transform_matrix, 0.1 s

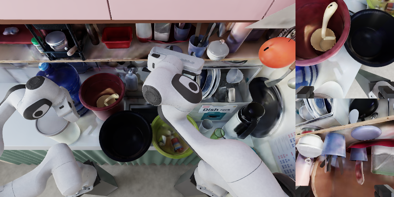R 375 -146 734, 87 -43 -23, 43 90 -7, 77. L 288 377 406, 10 -18 -98, -86 -50 0, 78. Camera -135 -12 1233, 51 0 -86, 0 -100 0
right matrix: -0.240 0.430 0.870 0.375 0.036 0.900 -0.435 -0.146 -0.970 -0.073 -0.232 0.734; gripper: 0.077
left matrix: 0.492 -0.865 0.098 0.288 -0.847 -0.502 -0.177 0.377 0.202 0.004 -0.979 0.406; gripper: 0.078

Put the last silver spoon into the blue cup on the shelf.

right matrix: -0.251 0.441 0.862 0.372 0.037 0.894 -0.446 -0.146 -0.967 -0.080 -0.241 0.732; gripper: 0.078
left matrix: 0.492 -0.865 0.098 0.288 -0.847 -0.502 -0.176 0.377 0.201 0.004 -0.980 0.406
